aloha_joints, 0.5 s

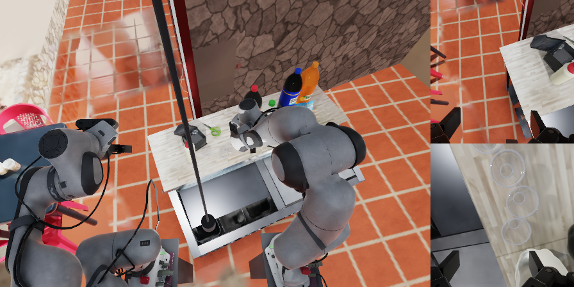R joints 22 13 -9 -133 -13 146 -68, 508 -210 99, 4 -16 -99, 100 3 3, 88. L joints 5 -63 6 -162 3 126 9, 345 361 391, 45 1 -89, -2 -100 -2, 88. Camera -99 -12 1135, 52 -1 -85, -5 -100 -2
[0.084, -1.103, 0.105, -2.829, 0.044, 2.192, 0.150, 1.00, 0.387, 0.234, -0.156, -2.329, -0.232, 2.540, -1.186, 1.00]

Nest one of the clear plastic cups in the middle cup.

[0.084, -1.103, 0.105, -2.829, 0.044, 2.192, 0.150, 1.00, 0.388, 0.373, -0.149, -2.203, -0.281, 2.531, -1.274, 1.00]
